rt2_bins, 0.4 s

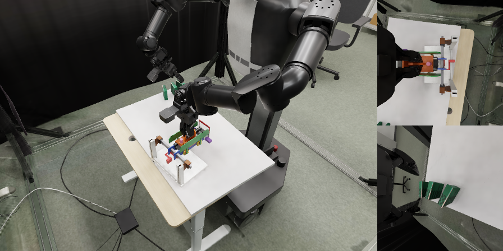R 121 -467 93, -49 -9 -86, 19 -98 -1, 84. L 373 11 152, 3 0 -100, 16 -99 0, 8. Camera 788 645 964, -40 -59 -70, -83 56 0

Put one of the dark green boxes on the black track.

0 125 125 125 125 130 126 24 128 128 128 128 128 128 255
